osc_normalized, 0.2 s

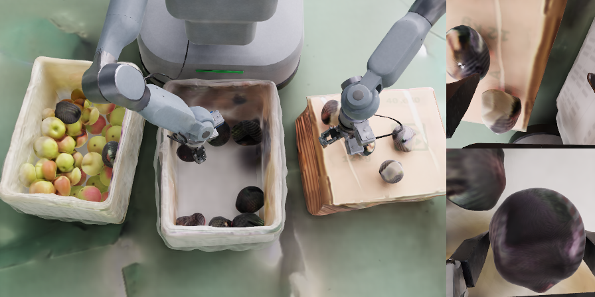R 300 -89 139, -5 -10 -99, 82 56 -10, 78. L 334 360 347, 0 4 -100, 33 -94 -3, 99. Camera 933 -4 1924, -34 1 -94, -2 100 2

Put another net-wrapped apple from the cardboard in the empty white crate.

[-0.005, -0.006, -0.088, -0.003, -0.022, 0.015, -0.31, -0.051, 0.111, -0.016, -0.006, 0.011, 0.025, -0.94]
